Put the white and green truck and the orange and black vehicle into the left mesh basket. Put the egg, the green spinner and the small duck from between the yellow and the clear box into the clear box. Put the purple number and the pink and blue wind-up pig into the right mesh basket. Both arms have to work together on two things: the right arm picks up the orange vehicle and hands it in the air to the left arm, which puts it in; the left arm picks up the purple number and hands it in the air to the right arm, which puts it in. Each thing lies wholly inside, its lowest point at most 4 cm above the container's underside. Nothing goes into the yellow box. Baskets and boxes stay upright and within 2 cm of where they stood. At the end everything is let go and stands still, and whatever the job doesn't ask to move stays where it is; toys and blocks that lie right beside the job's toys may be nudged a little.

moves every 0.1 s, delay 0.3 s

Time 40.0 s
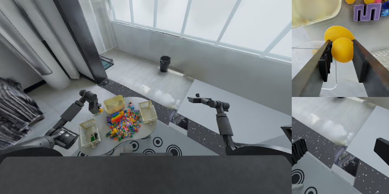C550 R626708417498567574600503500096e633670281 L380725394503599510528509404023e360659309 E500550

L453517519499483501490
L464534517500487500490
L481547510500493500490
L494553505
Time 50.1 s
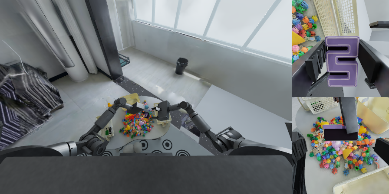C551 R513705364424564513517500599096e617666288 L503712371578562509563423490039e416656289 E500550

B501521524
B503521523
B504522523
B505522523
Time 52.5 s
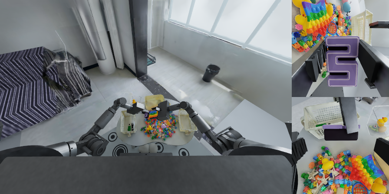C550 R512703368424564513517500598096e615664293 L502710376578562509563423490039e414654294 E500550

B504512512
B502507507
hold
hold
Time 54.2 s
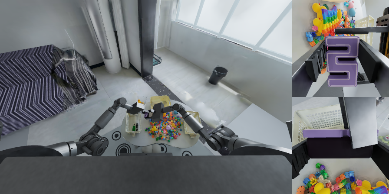C550 R502709369424564514518500598070e607657293 L504705374578562508563423489039e415650293 E500550

R500500500500500500481
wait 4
L499500500500500500522
L499500500500500500522
L498499500500500500508
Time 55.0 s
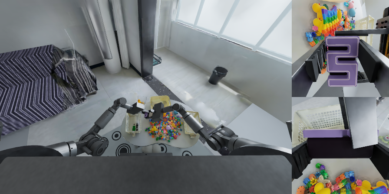C550 R502709369424564514518500598067e607657293 L504705374578562508563423489039e415650293 E500550

L497498499
R508501499500500499490 L493495499e487505501
R517502498500500497490 L489492499e484506501
R536504495499500493490 L483489499
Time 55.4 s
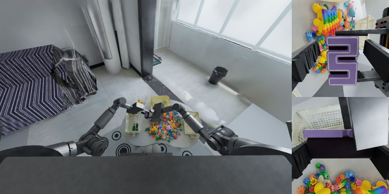C550 R502708369424564514518500598067e607657293 L503705374578562508563423489060e415650293 E500550

R551506493498500490490 L481486498
R560508493498500488490 L483486498505504501500
R563507493498500488490 L485486498509507501500
R564507493498500488490 L493491498511509501504
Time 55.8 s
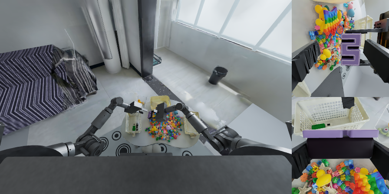C550 R513709367429570513517500598067e614658292 L498700374578562508563423489060e410652292 E500550

R564508492498500488490 L500497498513511502500e487502505
R564507492498500488490 L504500499514512502506e488501506
R564507493498499487490 L504502499514512502505
R564507493498499487490 L506501499514511502505
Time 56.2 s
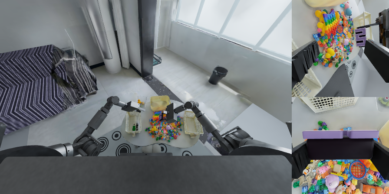C550 R540712364443582510517500599067e629659291 L494696373578563508562427472063e406654291 E500550

R564506492498500488490 L506502500514511502500
R564507492498500488490 L507502499513511501500
R564507492498500488490 L507502499513511501500
R564506492498500488490 L507502500514511502506
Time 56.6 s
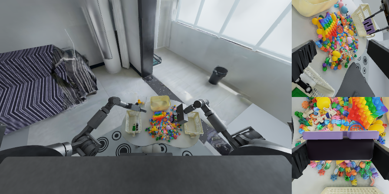C550 R567715360459591506516500599067e643658290 L496696372577563508557438446071e403654293 E500550

R564506492498500487490 L507502500514511502506
R564506492498500487490 L508502499513512502505
R564506492498500488490 L508502499513512502500
R560515492498499489490 L507502500514511501500
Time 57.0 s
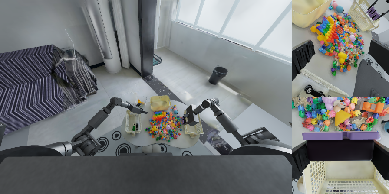C550 R595718356477597503516501599067e656655288 L499697372577563508547452426077e402653295 E500550

R555524492498499489490 L507503499514511501500
R533542494499500494490 L507503499514511502507
R511556497 L508502500514511502507
R502547497 L507502499512510502500
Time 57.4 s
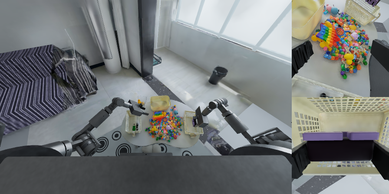C550 R621723353494600500515500599067e666651286 L503698372577563508534470411081e402652297 E500550

R499534498 L506502499511509501500
R499523498 L505501500509508501500
R499516498 L504501500507506501500
R500508499499500499514 L503501500504504501505
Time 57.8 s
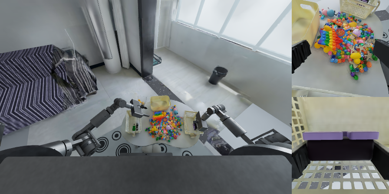C550 R627743352498600500515500599067e666653283 L506699371577564508519490402087e402651298 E500550

R500502500499500499512 L502501499502502501505
hold
hold
hold
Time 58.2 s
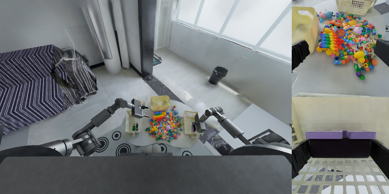C550 R627748352498600499516501599080e663654283 L508699371576564508512499401092e402651299 E500550

hold
R500491500
R500482500
R501463501
R501447501
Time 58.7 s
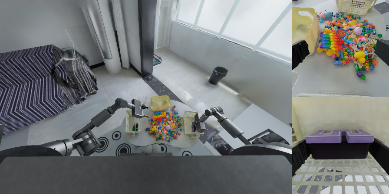C550 R627747352498600499515501599080e663654283 L508699371576564508511499401092e402651299 E500550

R489449510501511500495
R476456518501521500495
R465475524501529500491
R459493527501534500492
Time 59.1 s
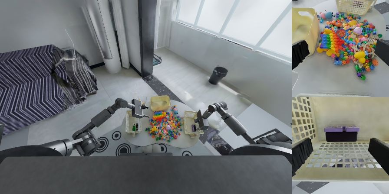C550 R626730352499600499519501598078e665652285 L508699371576564508511499401092e402651299 E500550

R456499526500535501491
R458499525500535501493
R459499524500535500492
R459499524500536500493
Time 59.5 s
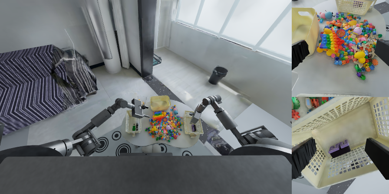C550 R612722362499600500561500579068e651655293 L508699371576564508511499401092e402651299 E500550

R458498524500536501491
R458499524500535501493
R458500525500535500491
R457499526500535500492
